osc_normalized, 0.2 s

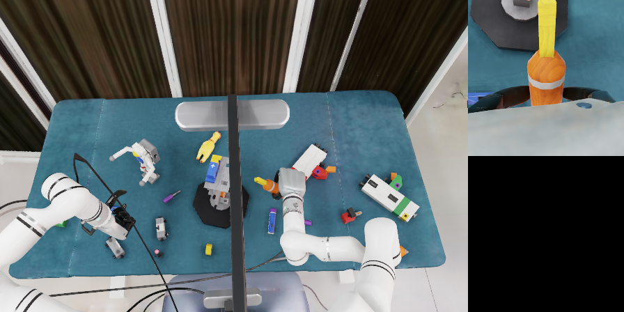R 467 -159 103, 23 48 -85, 96 -23 13, 36, tips -10 96 123, -26 124 149, -24 69 86, -40 74 74, -55 78 62. L 391 288 256, 88 -25 -41, -38 18 -91, 48, tips -12 89 128, 3 131 152, 10 72 83, 28 75 80, 45 79 71. Camera -43 0 1238, 49 -2 -87, -6 -100 -1

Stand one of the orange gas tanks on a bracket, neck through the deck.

[0.009, 0.164, 0.015, 0.179, -0.008, -0.011, 1.00, 0.000, 0.000, 0.000, 0.000, 0.000, 0.000, 0.000, 0.000, 0.000, 0.000, 0.000, 0.000, 0.000, 0.000, 0.000, 0.000, 0.000, 0.000, 0.000, 0.000, 0.000, -0.02, 0.000, 0.000, 0.000, 0.000, 0.000, 0.000, 0.000, 0.000, 0.000, 0.000, 0.000, 0.000, 0.000, 0.000, 0.000]
